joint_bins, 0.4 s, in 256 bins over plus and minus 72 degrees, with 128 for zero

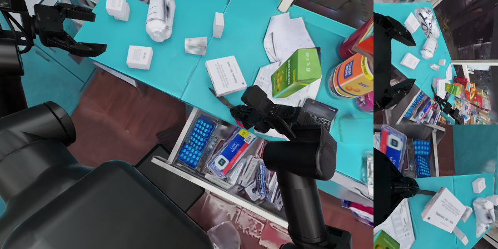R joints -50 -32 56 -111 6 48 75, 426 11 29, -2 51 -86, 98 20 9, 0. L joints 26 25 75 -152 7 74 -86, 266 444 196, 75 -30 -59, -37 -93 0, 103. Camera 180 10 668, 14 14 -98, 71 -70 0

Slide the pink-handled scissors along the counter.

126 128 125 130 125 130 132 91 128 128 128 128 128 128 128 255
